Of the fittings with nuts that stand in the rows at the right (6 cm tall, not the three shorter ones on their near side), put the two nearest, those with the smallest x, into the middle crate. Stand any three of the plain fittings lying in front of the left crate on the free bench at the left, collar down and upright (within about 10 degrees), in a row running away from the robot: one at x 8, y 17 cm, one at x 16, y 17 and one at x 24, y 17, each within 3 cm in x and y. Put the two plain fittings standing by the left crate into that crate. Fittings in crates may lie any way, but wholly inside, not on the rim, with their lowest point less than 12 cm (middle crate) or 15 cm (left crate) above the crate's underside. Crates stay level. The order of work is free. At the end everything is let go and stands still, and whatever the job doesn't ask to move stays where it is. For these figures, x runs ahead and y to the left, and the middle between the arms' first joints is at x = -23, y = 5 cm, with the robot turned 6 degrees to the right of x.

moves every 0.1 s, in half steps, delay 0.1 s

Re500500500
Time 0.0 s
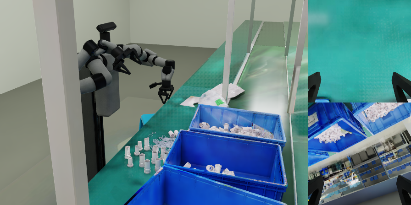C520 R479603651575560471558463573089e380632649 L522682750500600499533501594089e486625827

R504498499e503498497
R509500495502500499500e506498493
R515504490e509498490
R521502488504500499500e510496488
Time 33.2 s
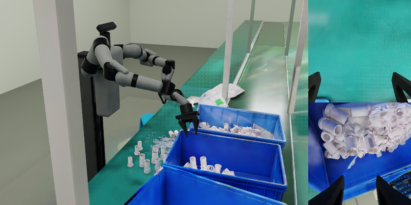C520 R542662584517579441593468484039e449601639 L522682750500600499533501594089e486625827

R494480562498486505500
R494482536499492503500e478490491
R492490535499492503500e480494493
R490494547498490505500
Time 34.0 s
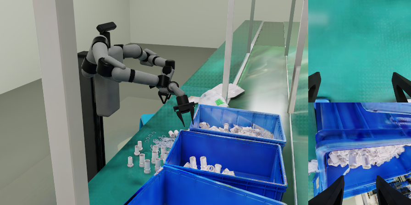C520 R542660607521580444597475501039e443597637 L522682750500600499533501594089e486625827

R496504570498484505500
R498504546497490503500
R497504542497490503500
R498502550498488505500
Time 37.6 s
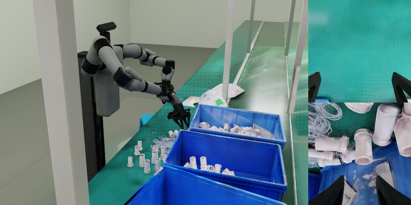C520 R546696674531584455581501558039e462613651 L522682750500600499533501594089e486625827

R502504499
R502504499
hold
hold
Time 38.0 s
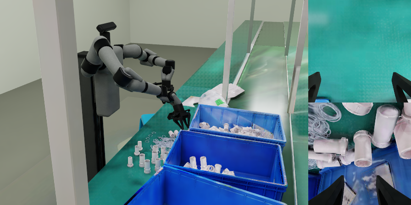C520 R546696673532584456581500559039e462613651 L522682750500600499533501594089e486625827

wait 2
R504516499
R507528497
R506532500500498500500
R505516502
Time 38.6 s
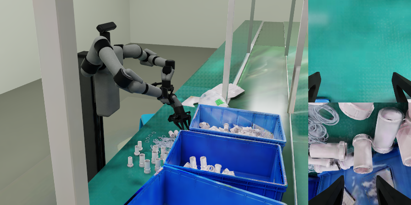C520 R547701673532584455581500559039e463615652 L522682750500600499533501594089e486625827

R505510502
R506512498
R504516499
R502514499
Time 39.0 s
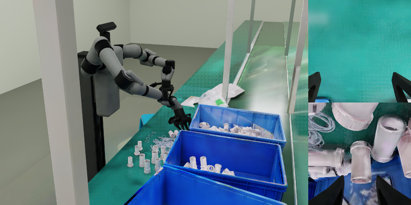C520 R548703672532583455580500559039e463617653 L522682750500600499533501594089e486625827

R504512500
R506512498
R504510499
hold
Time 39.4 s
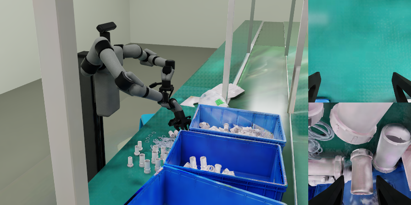C520 R548706672532584455580501560039e464619654 L522682750500600499533501594089e486625827

R505496502
R504496500502500499475
R504496499502500499475
R502498499500502500486
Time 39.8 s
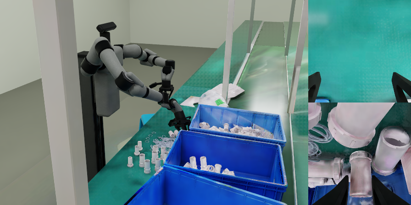C520 R549706673533584456580500560023e464619654 L522682750500600499533501594089e486625827

R499500498500502500491
R499500498500500500491
R500500500500500500491
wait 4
R496470500
R492440501
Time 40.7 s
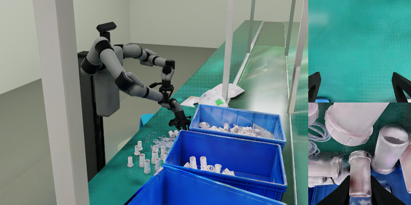C520 R548706674533584457580500560023e463617653 L522682750500600499533501594089e486625827

R492404501501502497490
R493384488500506494490
R492378484501510491490
R496376482500512489490
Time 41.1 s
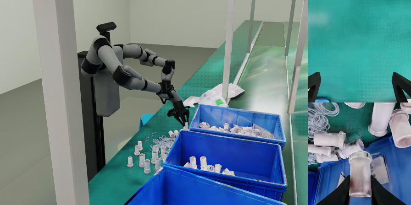C520 R546686675534584458581497559023e460608649 L522682750500600499533501594089e486625827

R499380479500512489490
R502382476503512490490
R511392466503512490490
R521402458501510491490
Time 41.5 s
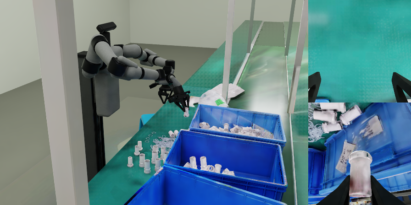C520 R547663671537582457585489552023e456597645 L522682750500600499533501594089e486625827

R531436452500508494490
R542460452500508494490
R539480457500508496490
R546492470502504495490
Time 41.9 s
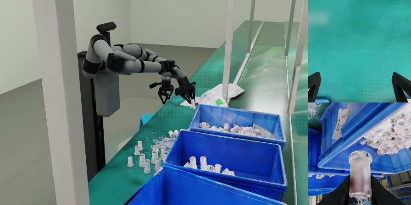C520 R555652659538580453588485545023e455593645 L522682750500600499533501594089e486625827

R558500478504502494490
R563504470504504494490
R539504483
R541510489503502497490
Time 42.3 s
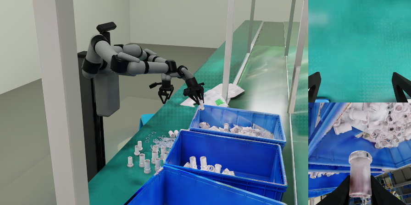C520 R564652653538580454589482542023e460596648 L522682750500600499533501594089e486625827

R556514485502502495490
R562516477502504493490
R554530480502504495490
R558538483502502495490
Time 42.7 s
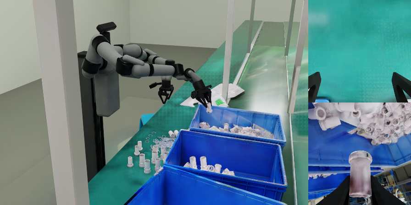C520 R575654648540579453589478539023e466600653 L522682750500600499533501594089e486625827

R544536486502502495490
R533548492502502495490
R532558494502502493490
R529562491502504495490
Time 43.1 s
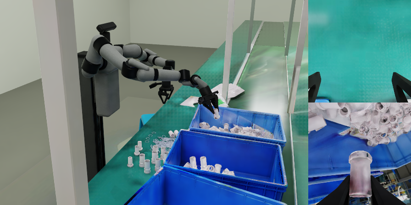C520 R583662643542577452589473536023e472606659 L522682750500600499533501594089e486625827

R516572498503504497490
R510566505502502495490
R505562509502502495490
R503550503
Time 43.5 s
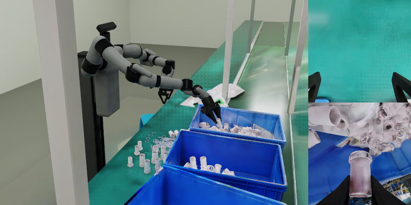C520 R585676642543577453590470533023e476612664 L522682750500600499533501594089e486625827

R505526502
R505520507501500497490
R505520507
R501520504
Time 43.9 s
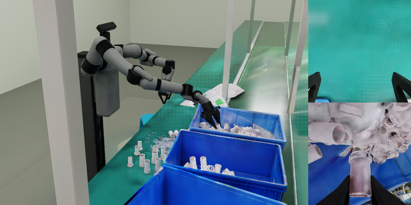C520 R586680642544577453590469532023e477615667 L522682750500600499533501594089e486625827

R499522503
R501518502
R502514506e501514504
R502514506
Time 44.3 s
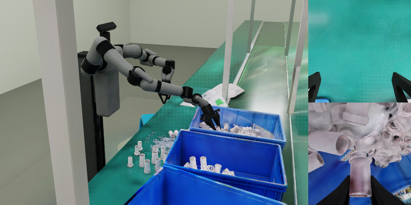C520 R585684641543576452590469531023e478617668 L522682750500600499533501594089e486625827

R500516506
R502510506
R502504506
R501500504
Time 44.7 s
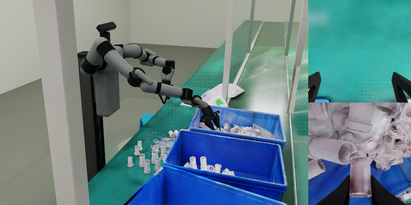C520 R585686642543577452590469531023e478618669 L522682750500600499533501594089e486625827

R501500504
R503498503
R503498503
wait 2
R501500504500500500522
R501500502500500500522
R501500502500500500516
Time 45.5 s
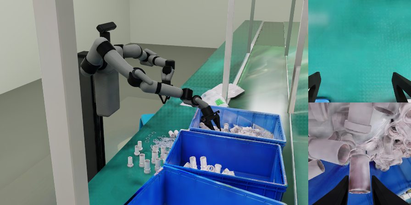C520 R585686643544577453590469532042e478619669 L522682750500600499533501594089e486625827

hold
hold
hold
hold
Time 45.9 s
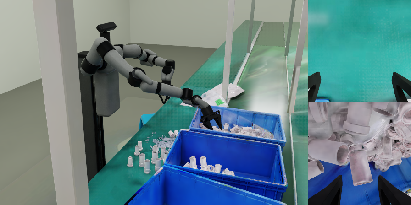C520 R585686642544576453590469532043e478618668 L522682750500600499533501594089e486625827

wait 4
R503468501
R505438502
R506404515499494503500
R503382514497490503500
R485402533497484508500
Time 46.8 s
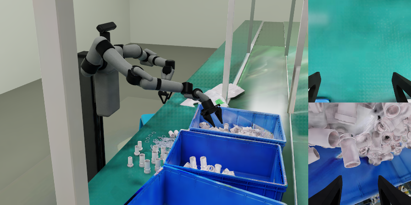C520 R586672647544578455589470535043e475613664 L522682750500600499533501594089e486625827

R470426550495480510500
R456458553496480512500
R449480545496484512500
R446488538496486512500
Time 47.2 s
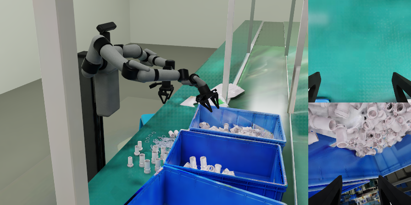C520 R580661659546579460584476549043e470605656 L522682750500600499533501594089e486625827

R443492536498486511500
R441490535497486510500e463488465
R436492535497486510500e461488465
R454500519498490507500
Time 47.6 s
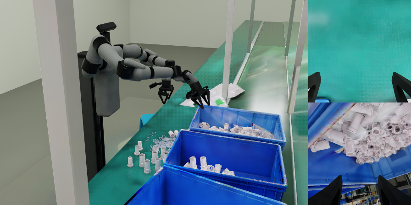C520 R569659669545582464579482558043e464603651 L522682750500600499533501594089e486625827

R453512518497490508500
R446514527497488510500
R434518546498484511500
R457506527498490507500
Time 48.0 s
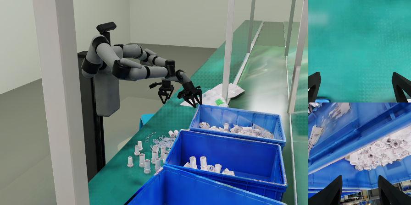C520 R560662676544584467574487566043e460602647 L522682750500600499533501594089e486625827

R466518523498492507500
R463532533497490510500
R458540548498484511500
R471550541498484511500
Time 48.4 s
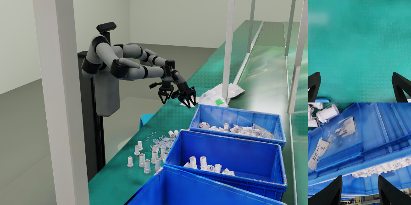C520 R553666682542585470570491571043e459602647 L522682750500600499533501594089e486625827

R483562530497484510500
R487574533498484511500
R494576524500484511500
R501570515499484509500
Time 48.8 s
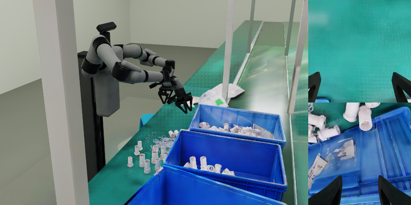C520 R551678687540587472562497578043e461606649 L522682750500600499533501594089e486625827

R501564508498488507500
R499554509500490506500
R500532511501492504500
R501526504
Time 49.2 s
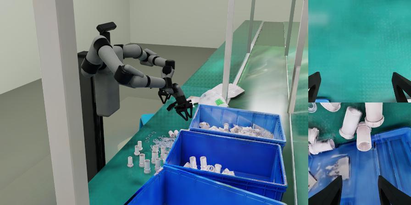C520 R552688687538589474557500582043e463611651 L522682750500600499533501594089e486625827

R503526501
R499530503
R497526503
R497522503
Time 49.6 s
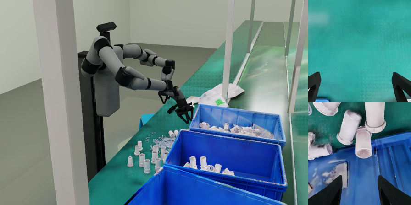C520 R553692687538589474557499582043e464613652 L522682750500600499533501594089e486625827

R499520503
R499520503
R497520503
R497516503
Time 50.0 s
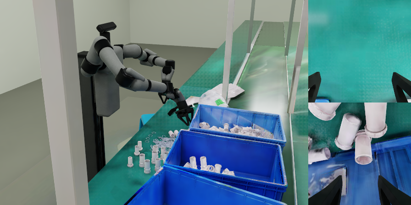C520 R554695687538589474557499582043e465615653 L522682750500600499533501594089e486625827

R497510503
R495506504
R495504504
R495504504
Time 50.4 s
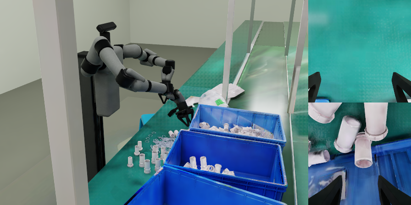C520 R554696687538589474557500582043e465615653 L522682750500600499533501594089e486625827

R497504503
R497502503
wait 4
R504508505
R508516510499498503500
R510526509
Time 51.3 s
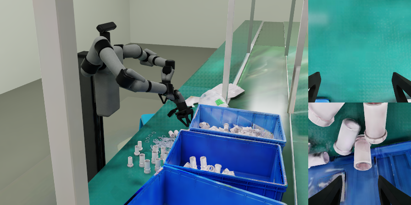C520 R554698688538589474556500583043e466616654 L522682750500600499533501594089e486625827

R510526503
R508522499
R506514498
R504510500
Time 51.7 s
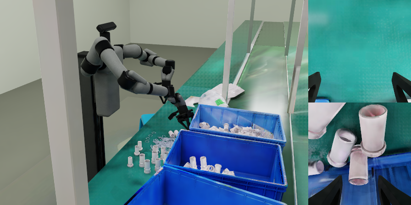C520 R555703688537589474555501583043e467619656 L522682750500600499533501594089e486625827

R506510498
R506514498
R505516496
R506514498
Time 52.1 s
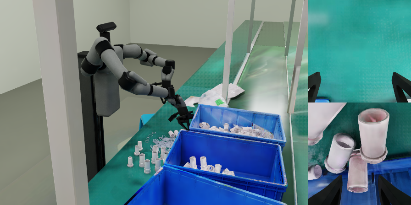C520 R555705688537589474555501583043e468620657 L522682750500600499533501594089e486625827

R504506499
R504500499
R504496499499502498470
R504496499499502498470
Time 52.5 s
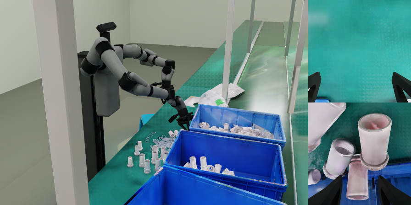C520 R555707688537589474555502584031e468621658 L522682750500600499533501594089e486625827

R503498497500502500483
R504498499502500499491
R504498499502500499491
R502498499500500500491
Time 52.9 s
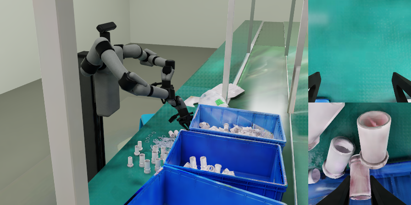C520 R556706688537589474555501583023e468620658 L522682750500600499533501594089e486625827

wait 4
R497470499
R494442500
R488406502501506497490
R488388485501514497490
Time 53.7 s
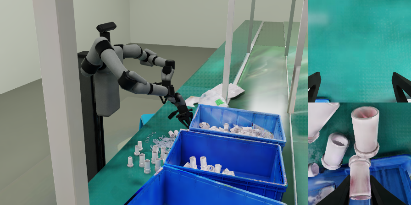C520 R554698691537590476555500584023e466616655 L522682750500600499533501594089e486625827

R484382480507524495490
R483382477508532493490
R478390470509534495490
R478394465509534495490
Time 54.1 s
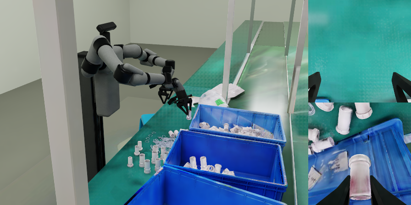C520 R551675689535590475569493572023e462607649 L522682750500600499533501594089e486625827

R495406453509532495490
R509422450509528495490
R528450444507528497490
R542472446506526498490
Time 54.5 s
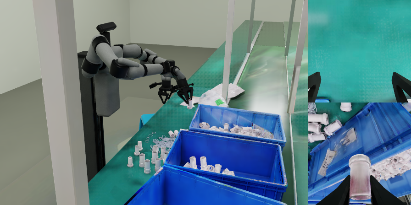C520 R553659681534590474581485556023e459601646 L522682750500600499533501594089e486625827

R539486455506520498490
R541498474507516497490
R552506474507520497490
R559512465508522499490
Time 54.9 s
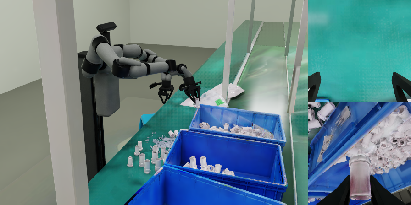C520 R563656671532590472589481542023e462602649 L522682750500600499533501594089e486625827

R557522470509520496490
R558526472509520495490
R546530481507516497490e536514538
R542540486507516497490e535518542
